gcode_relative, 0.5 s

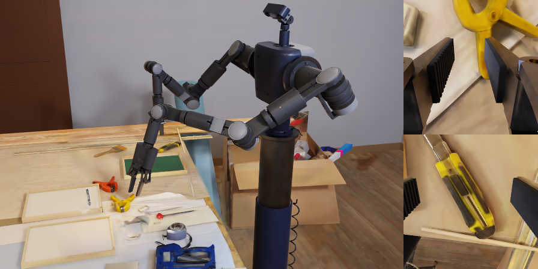R 458 -411 95, -1 2 -100, 0 -100 -2, 74. L 703 114 59, 32 -1 -95, 65 -72 23, 28. Camera 992 1673 868, -32 -88 -34, -94 35 0

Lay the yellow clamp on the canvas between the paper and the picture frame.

T2 G91 G1 X13.4 Y-14.4 Z6.4 A-1.6 B-2.4 C4.1 S30.8
